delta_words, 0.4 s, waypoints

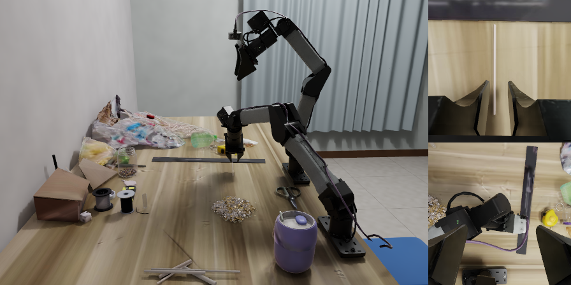R 94 173 1393, -79 62 0, -6 -7 100, 87. L 88 541 1428, 5 76 65, 100 -3 -4, 24. Camera 597, 0 31 95, 100 0 0

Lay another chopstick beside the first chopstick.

R right 0 tipaway 0 L left 3 up 23 away 3 tipaway 2 tipleft 1 open 1
